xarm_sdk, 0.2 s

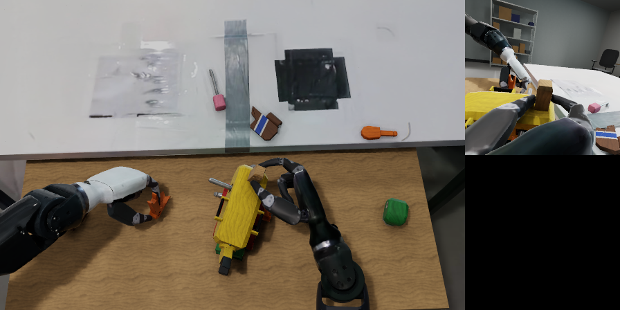R 466 -45 85, 27 96 1, 95 -26 17, 20, tips 0 104 169, 1 144 186, -13 98 116, -31 103 119, -51 105 116. L 430 148 -24, -28 -64 -72, 92 -39 0, 23, tips 37 93 173, 37 135 183, 37 94 119, 53 96 115, 70 102 112. Camera 126 -17 905, 42 2 -91, 4 -100 0
right.set_servo_cartesian([466.2, -44.9, 85.5, 86.6, -80.5, 167.9])
right.set_gripper_position(195)
right.move_thumb(0.3, 104.4, 168.7)
right.move_index(1.2, 143.8, 185.6)
right.move_middle(-13.1, 97.9, 116.4)
right.move_ring(-30.8, 102.8, 119.0)
right.move_little(-51.4, 104.5, 115.5)
left.set_servo_cartesian([429.8, 148.0, -24.3, -179.8, 44.2, 67.0])
left.set_gripper_position(231)
left.move_thumb(36.5, 92.8, 173.4)
left.move_index(37.4, 135.1, 183.5)
left.move_middle(37.2, 94.0, 118.8)
left.move_ring(53.3, 96.2, 114.9)
left.move_little(70.4, 102.2, 111.5)

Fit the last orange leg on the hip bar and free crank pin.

right.set_servo_cartesian([466.5, -46.5, 83.3, 88.2, -80.3, 166.3])
right.set_gripper_position(0)
right.move_index(1.2, 143.4, 185.5)
left.set_servo_cartesian([452.2, 114.2, -17.7, -181.5, 44.7, 69.7])
left.set_gripper_position(0)
left.move_index(37.4, 134.6, 183.3)
left.move_little(70.4, 102.2, 111.4)
